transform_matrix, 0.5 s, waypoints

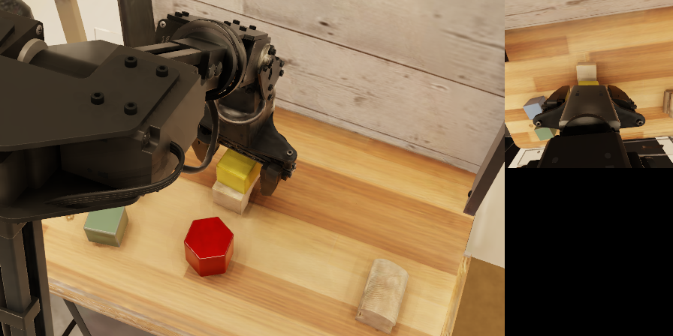R 309 10 52, 1 0 -100, -14 -99 -1, 55. Camera -3 -122 640, 46 18 -87, 36 -93 0
matrix: 0.990 -0.139 0.012 0.309 -0.139 -0.990 0.004 0.010 0.011 -0.006 -1.000 0.052; gripper: 0.055

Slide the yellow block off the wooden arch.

matrix: 0.991 -0.137 -0.004 0.308 -0.137 -0.990 0.008 0.010 -0.005 -0.008 -1.000 0.053; gripper: 0.013
